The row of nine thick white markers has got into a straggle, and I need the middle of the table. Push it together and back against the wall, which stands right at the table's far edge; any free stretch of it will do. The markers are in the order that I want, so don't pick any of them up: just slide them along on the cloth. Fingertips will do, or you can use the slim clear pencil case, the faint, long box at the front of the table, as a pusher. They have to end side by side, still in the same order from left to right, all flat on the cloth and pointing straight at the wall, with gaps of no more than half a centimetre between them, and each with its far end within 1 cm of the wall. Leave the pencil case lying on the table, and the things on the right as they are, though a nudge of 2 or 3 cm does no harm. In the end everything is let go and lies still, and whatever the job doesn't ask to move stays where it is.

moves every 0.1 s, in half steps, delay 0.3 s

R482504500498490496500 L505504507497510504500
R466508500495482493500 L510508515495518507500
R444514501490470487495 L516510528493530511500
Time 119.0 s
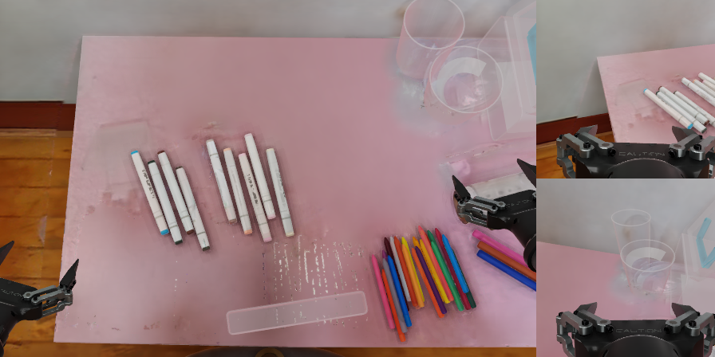C573 R581738325481559579597499525102e585683177 L419742293521559578597500475101e390645163

R425518499488462485495 L520518530488538516500
R420516502488458483494 L519516538488542518494
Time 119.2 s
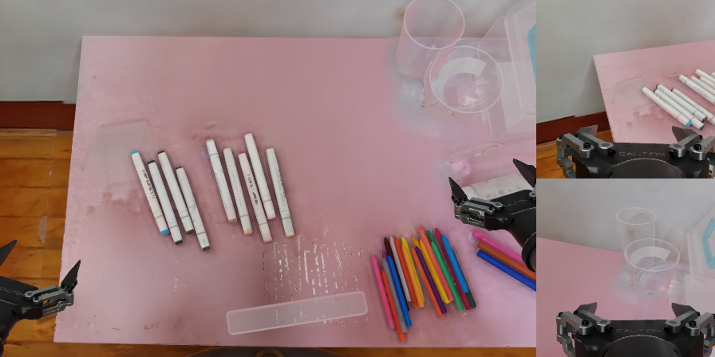C573 R579738325478560577596497529102e587682178 L420743294523561576595501470101e388645165

R417518500486456484500 L521518538488544518494
R415518500488454483495 L519520538488544520493
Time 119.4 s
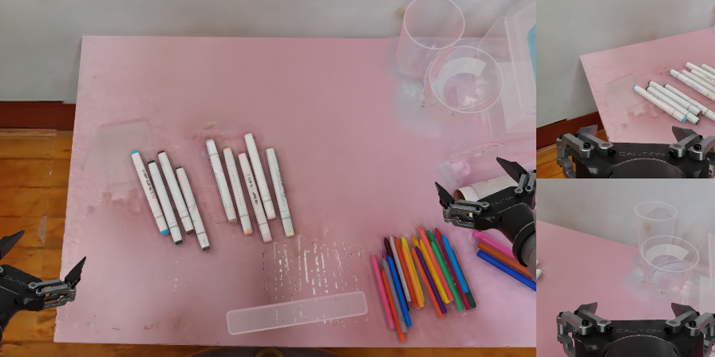C573 R573740325473564571591494540100e593681181 L423744297529565570591504459101e383644172

R418518502488456481500 L517520536488544518500
R417522500486456482494 L518522534486544518500
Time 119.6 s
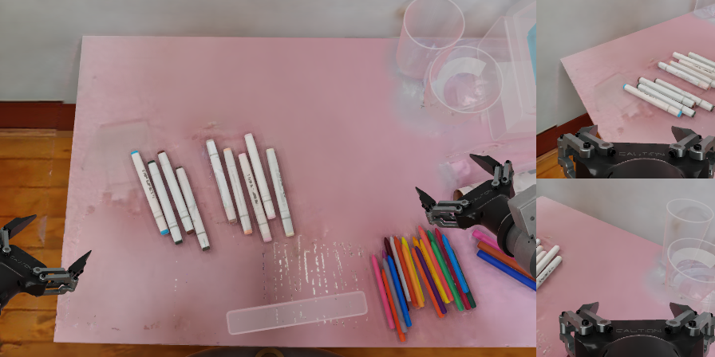C573 R562743324465571561581491558097e601680189 L426746302537571560580507441097e376644185

R416520504488456483500 L515526537486542520500
R418528504488456481495 L517528536488542518495
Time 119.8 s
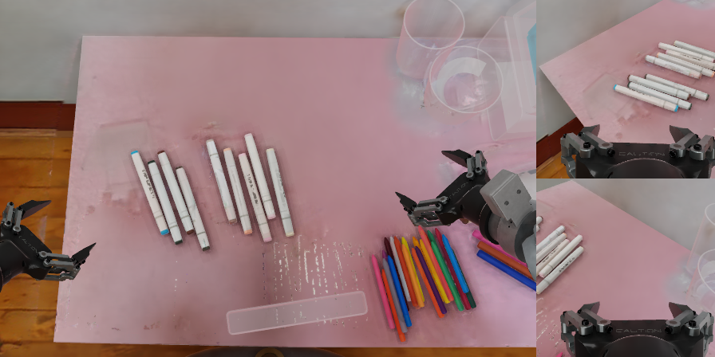C573 R555745324461575554572489568095e605679196 L429747306541575553572509431094e373644193

R418532502488456481500 L517532538488542516495
R420536504488456481495 L517536538486542518494
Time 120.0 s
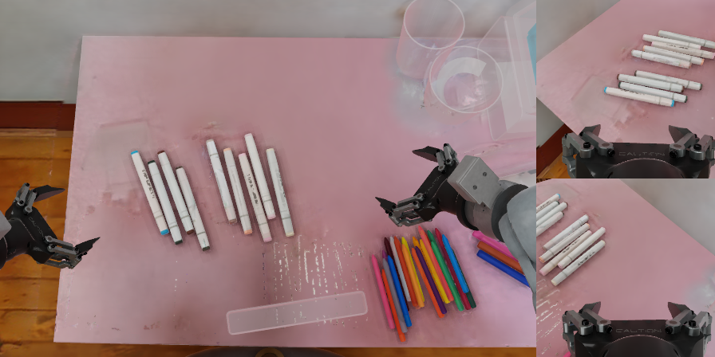C573 R544748323458581540556489582091e609679209 L432750310544581539555510417093e371648205

R418540504486456484500 L519540538486542518500
R422542504486458484495 L519542538488540516500
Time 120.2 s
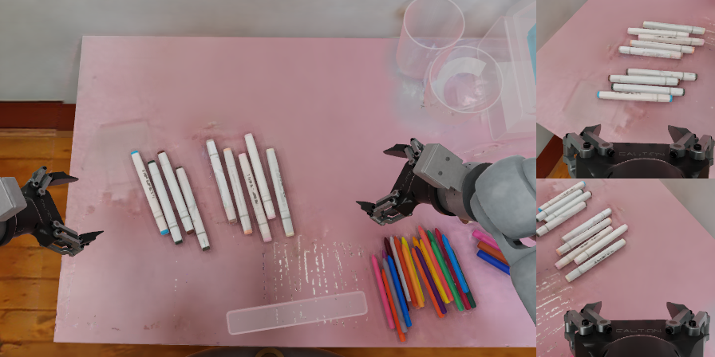C573 R537751323458585532545489589090e609679218 L433752313544584531543510410091e372652212

R426546505488460483500 L519542536488538516500
R442538503490470487500 L511536527490528513500
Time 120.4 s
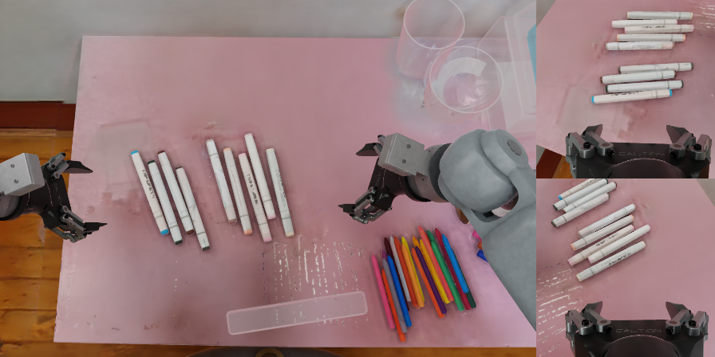C573 R529755322459589521529491595088e607680230 L436756317543588519527507404087e375658222

R460530503493478491500 L509528521493520509500
R484516502497488494500 L501518508497510504500
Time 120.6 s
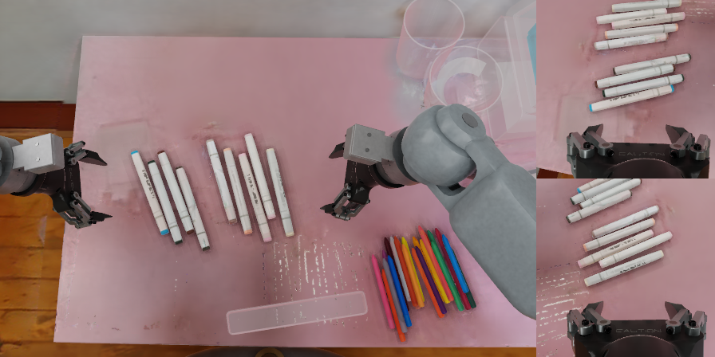C573 R519760322463593508510496599085e601681244 L439761322538592506508504400086e381664234

R494506503e488506503 L500504504
Re493506495
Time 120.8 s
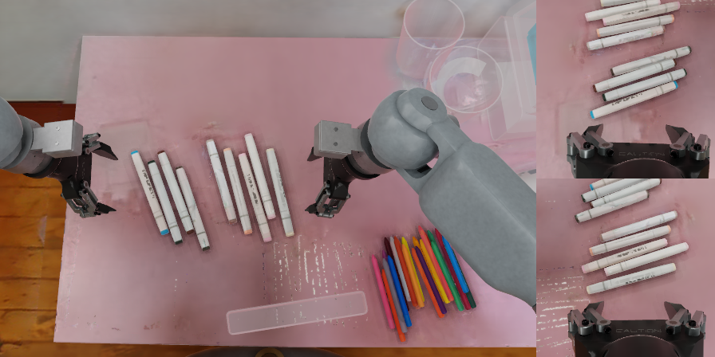C573 R515763322465594503503498600085e597681249 L440763324536593502502502400086e383666239

hold
hold
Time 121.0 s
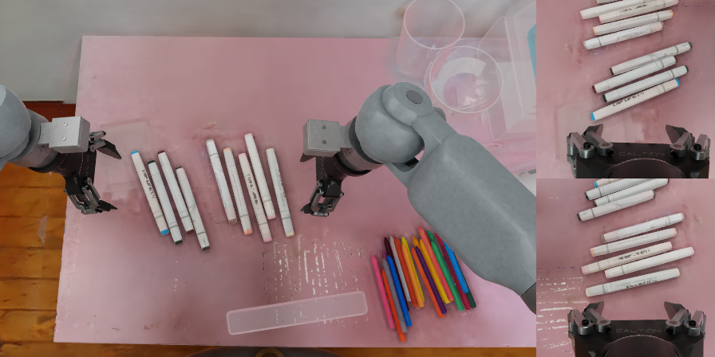C573 R514764322467594502500498600085e595681252 L440764324535594501499501400086e385666242

hold
R500518498 L498520498
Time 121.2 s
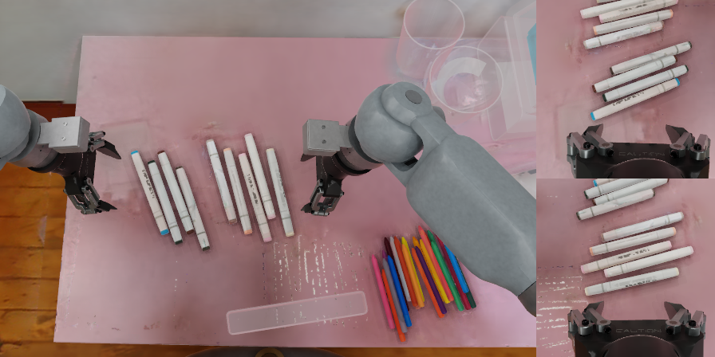C573 R514764322467594502500498600085e594681252 L440764324535594501499501400086e385666242

R500536496 L500538498
R501542494 L503544494
R501538494 L503538494
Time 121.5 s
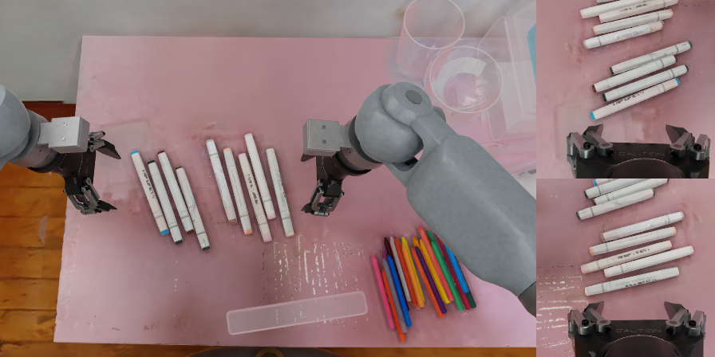C573 R513765323467594502500498600085e594682251 L440765325535594501499501400086e385667242

R504524498 L512524497
R506514497 L524514497
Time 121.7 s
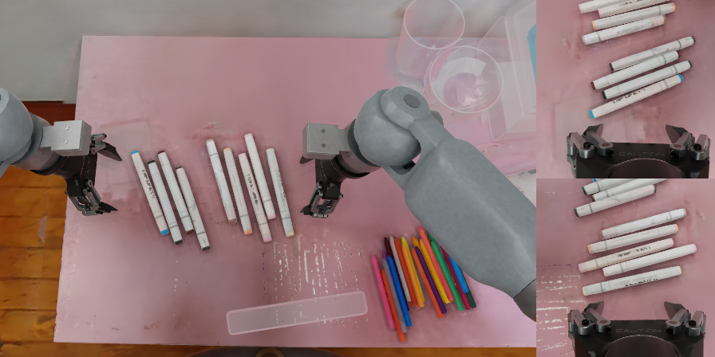C573 R513768322467594502500498600085e593683251 L440768324535594501499501400086e386668242

R508506499 L540508499
R510502499 L550504498
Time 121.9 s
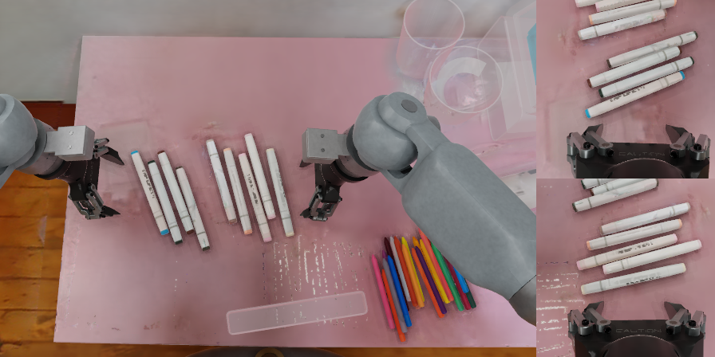C573 R514772322467594502500498600085e592683251 L440772324535594501499501400086e387669242

R512500501e499506488 L560500499
R512500503e499506488 L561498501
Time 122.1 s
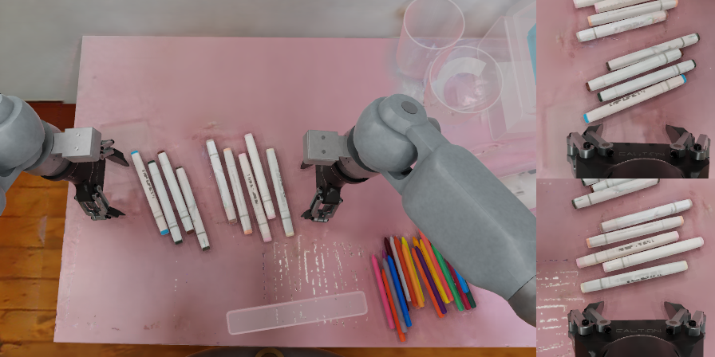C573 R514773322467594502500498600085e592683250 L443773324535594501499501400086e389670243

R506500499 L563496500
R508500499 L561496503
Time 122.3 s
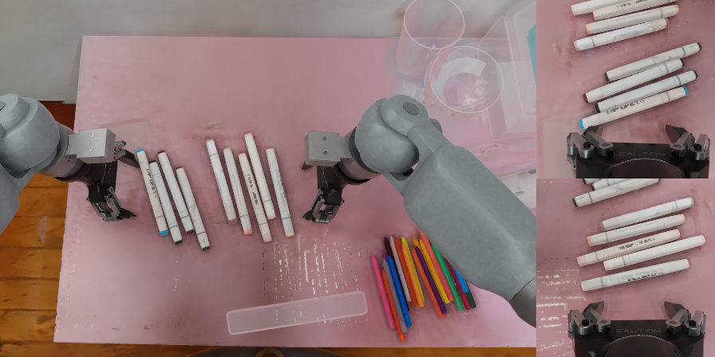C573 R515773322467594502500498600085e592683250 L448773324535594500500500400086e390672244

R512500499 L561496503
R514498500 L561496503
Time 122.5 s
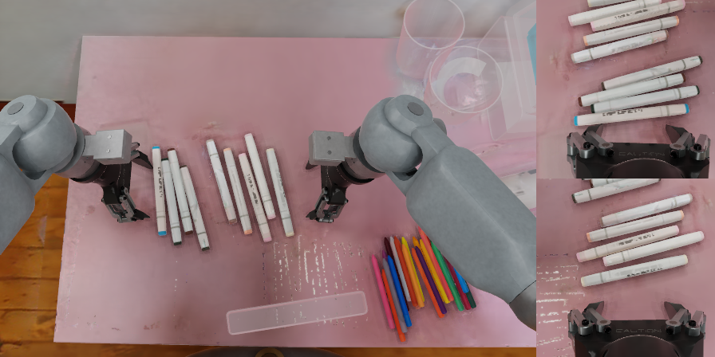C573 R516773322467594502500498600085e592684249 L453774323535594500500500400086e392673244

R512498501 L561496503
R512498501 L561496503
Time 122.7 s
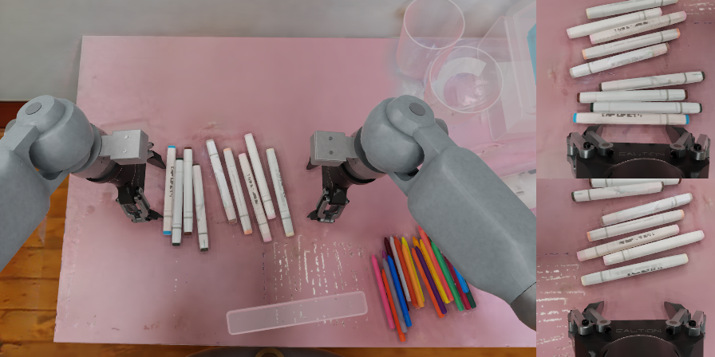C573 R517773322467594502500498600085e593684249 L460774323535594500500500400086e395675246

R512500499 L561496503
R512500501 L561496503
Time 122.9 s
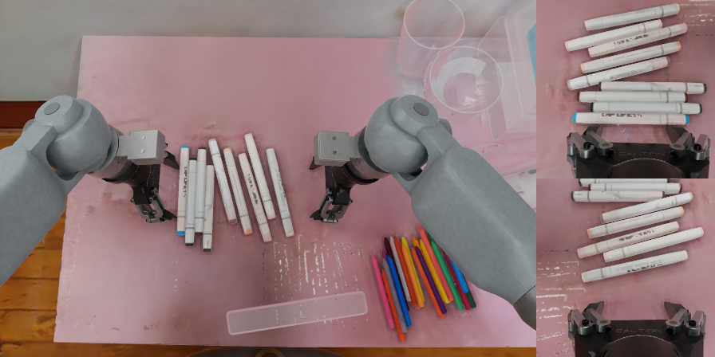C573 R518773322467594502500498600085e593684248 L465774323535594500500500400086e397677247

R512498501 L561498503
R512498501 L561498503
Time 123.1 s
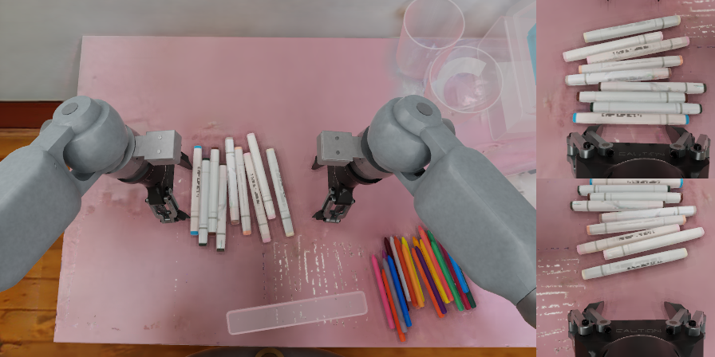C573 R519773322467594502500498600085e594683248 L470774323535594500500500400086e400678248

R514500500 L561496503
R512500499 L557498501
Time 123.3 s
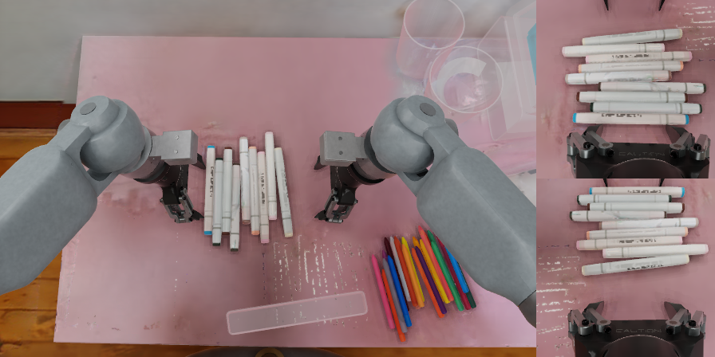C573 R520773322467594502500498600085e594683248 L476774323535594500499500400086e402680249

R510500501 L549498502
R508498499 L538498501e531516502
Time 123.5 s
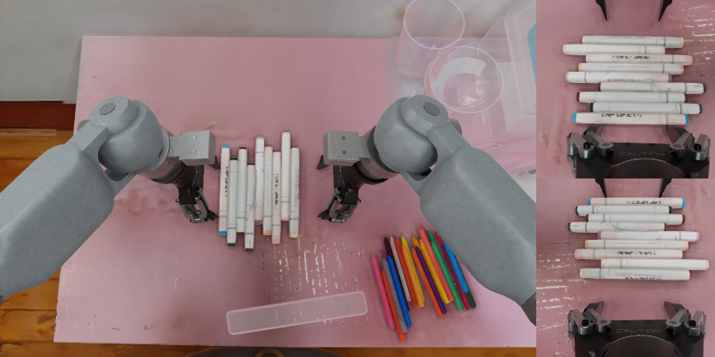C573 R521773322467594502500498600085e595683248 L482773323535594500499501400086e406681251

R506498499 L519498504e520512498
R504498500 L510500499
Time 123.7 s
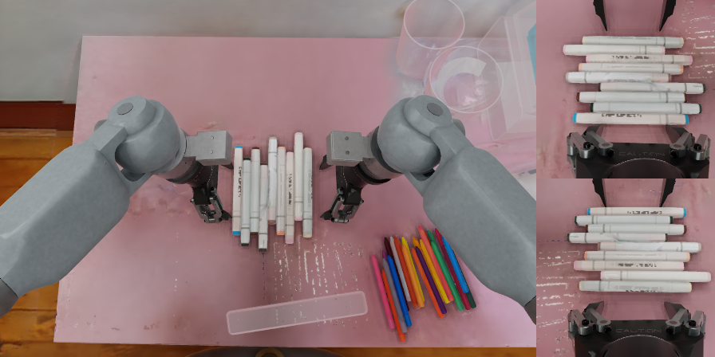C573 R522773322467594502500498600085e596683247 L488773323535594500499501400086e409682252

hold
hold
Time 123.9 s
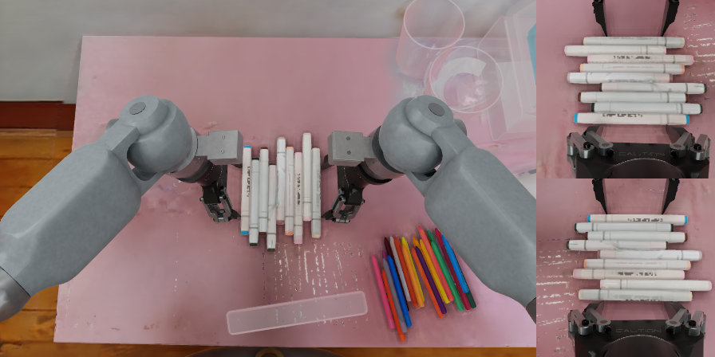C573 R523773322467594502500498600085e596683247 L491773324535594501499501400086e411684252

hold
L504500498
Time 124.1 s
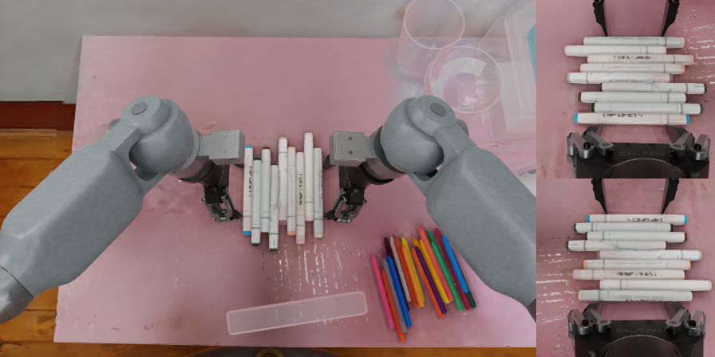C573 R523773322467594502500498600085e596683247 L491773324535594501499501400086e411684252

hold
hold
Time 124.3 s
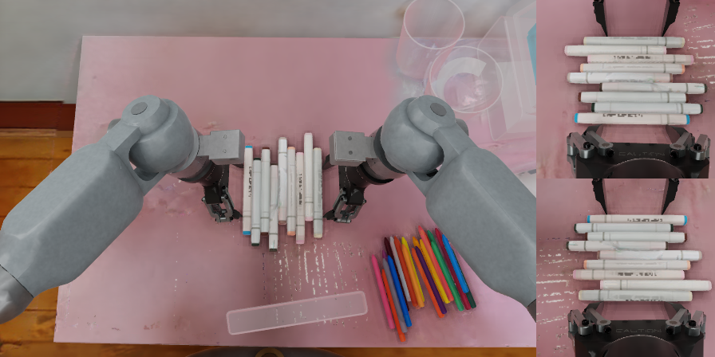C573 R523773322467594502500498600085e596683247 L491773324535594501499501400086e411684252

hold
hold
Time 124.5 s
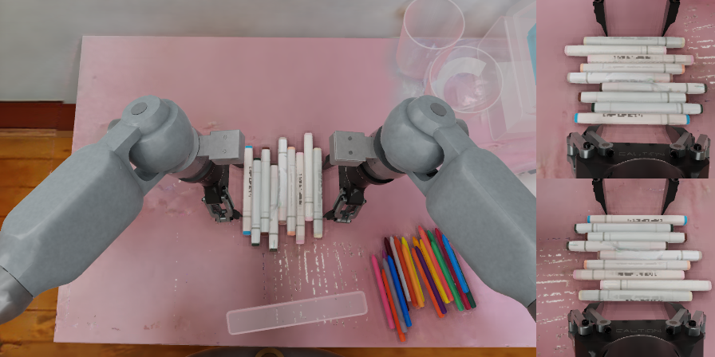C573 R523773322467594502500498600085e596683247 L491773324535594501499501400086e411684252

R506496501 L496494498
R514490500 L488490499
R512472486 L486470484
R511456472 L488454467
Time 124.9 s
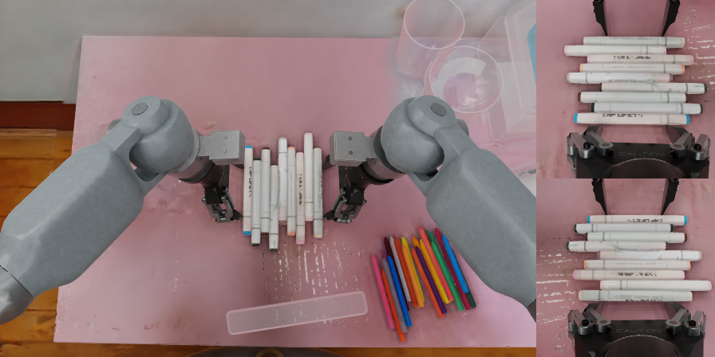C573 R523773321467594502500498600085e596682247 L491773323535594501499501400086e411684252

R502458453 L495456446
R501466439 L498464432e471504447
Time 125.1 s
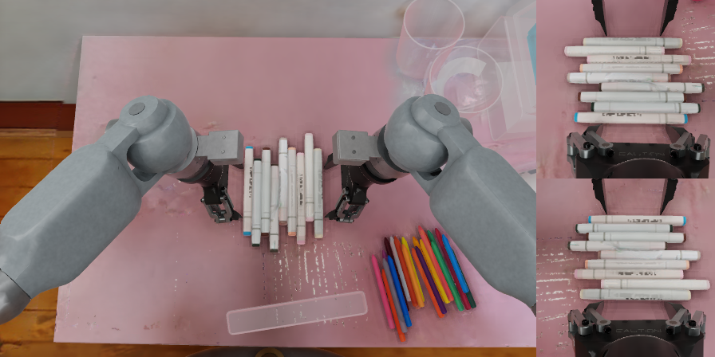C573 R524771321467594501500498600085e598682246 L490771322535594500499501400086e410684251

R500486419 L497482412e475508428
R499496413 L500492403
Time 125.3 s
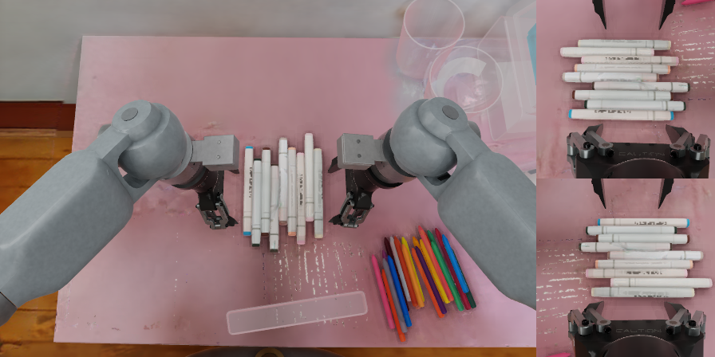C573 R525765316467594502500498600085e602680243 L489766317535594501500501400086e406683247

R498504403500500500505 L497498396
R498502400500500500505 L497498392
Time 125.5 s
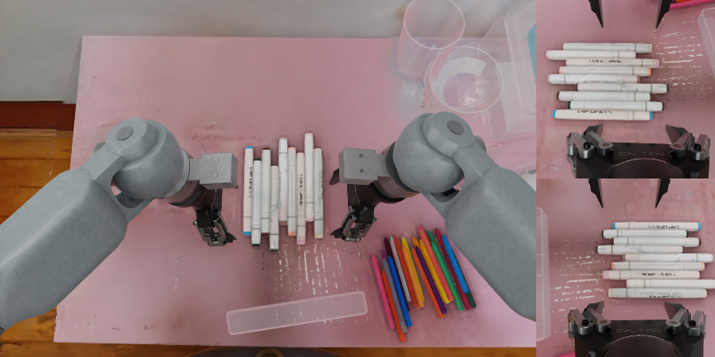C573 R525764310467594502500498600085e605680239 L489765310535594500499500400086e404683242

R500502399498500500506 L497498394500502500505e483498409
R499502405e512494420 L497498396500502500505e490498404
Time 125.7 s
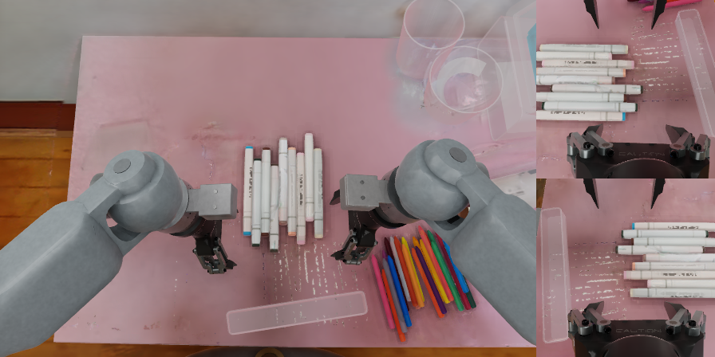C573 R525764301467594502500498600085e608679232 L489765299535594500500500400086e401683234

R499502428e501500429 L502496421500500500505
R497502444 L498496448
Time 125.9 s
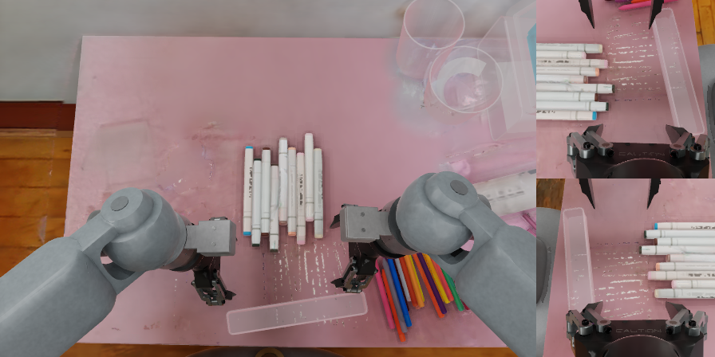C573 R525764288467594501500498600089e611677223 L489765285535594500499500400087e398683223

R499500476 L495498478
R505502493 L495500495e504500481
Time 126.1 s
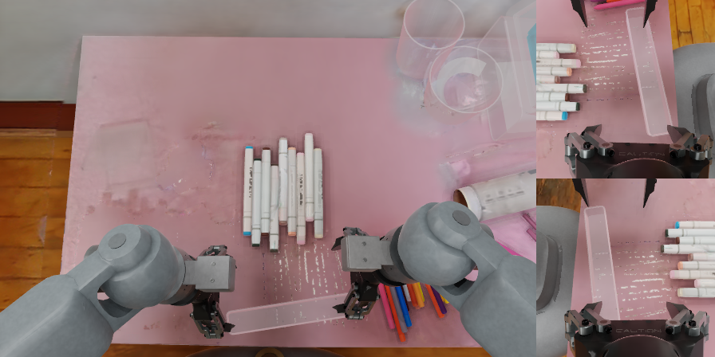C573 R525764282467594501500499600090e612677218 L489765277535594499499499400090e397683216

R505500505 L495500507e505502487
R504502503
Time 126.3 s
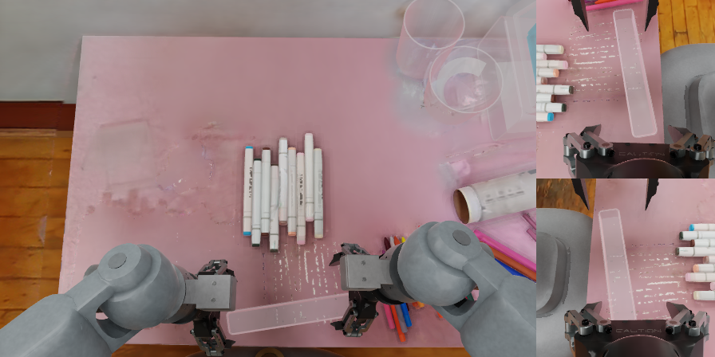C573 R524764277466594501500499600090e612677214 L490765272535594499499500400092e397682213

R504502503 L494500503
R504502503 L496500502
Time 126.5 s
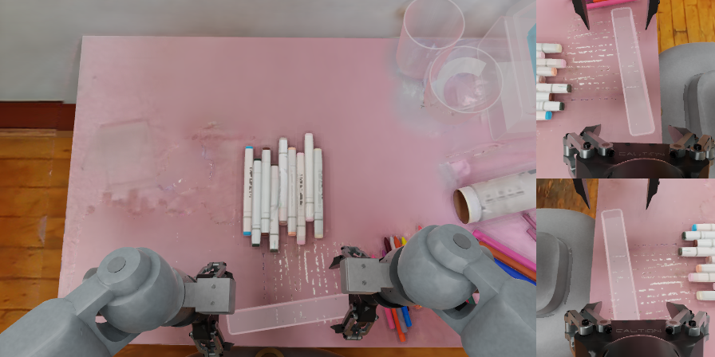C573 R524764277466594501500499600090e612677213 L489765272535594500499500400092e397682211

R504502503
R504502502
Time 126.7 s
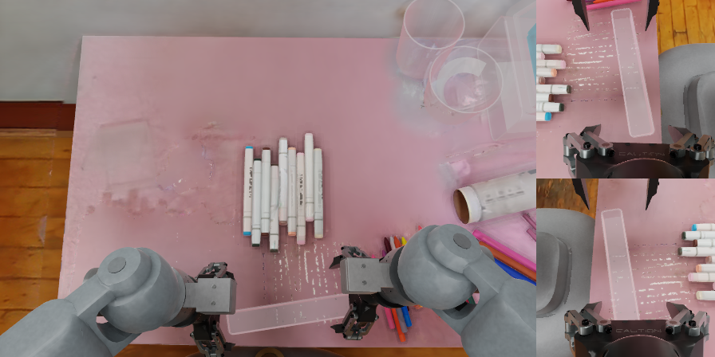C573 R524764277466594501500499600090e612677213 L489765272535594500499500400092e397683211

R502500502
hold
